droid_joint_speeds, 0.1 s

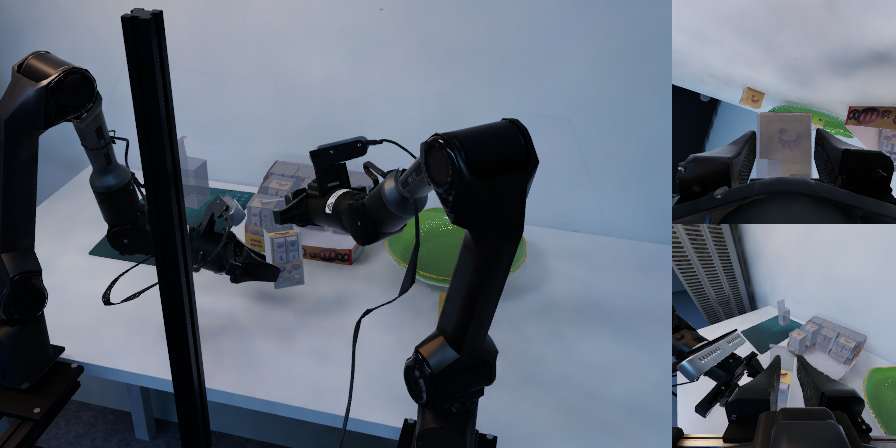R joints 42 79 -29 -6 -29 3, 275 -23 206, 64 69 -34, 73 -69 -2, 19. L joints -29 105 -22 39 -57 -25, 245 21 90, 37 -82 -43, 82 51 -27, 47. Camera -732 -358 803, 82 23 -52, 26 -96 0

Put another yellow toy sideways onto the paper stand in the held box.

[0.03, -0.22, -0.44, 0.71, 1.23, -0.84, 0.96, 0.35, 0.28, -0.15, 0.76, -0.15, 0.37, 0.63]
